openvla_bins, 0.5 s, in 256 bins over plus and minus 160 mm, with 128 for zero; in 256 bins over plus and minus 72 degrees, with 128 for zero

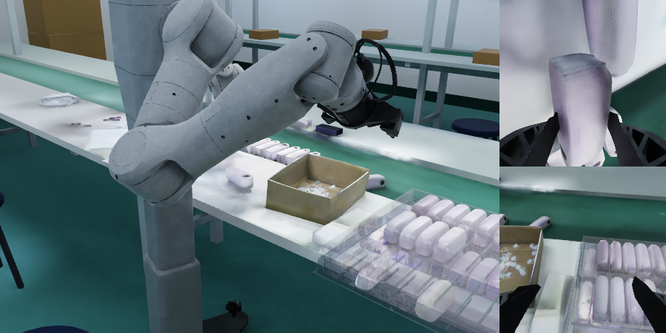R 235 -70 919, 49 33 81, 79 22 -57, 82. L -53 -93 1594, 7 60 80, -46 -69 56, 43. Camera 557, 0 -93 -36

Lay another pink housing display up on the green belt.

128 128 128 128 128 128 255 135 99 173 82 130 94 86
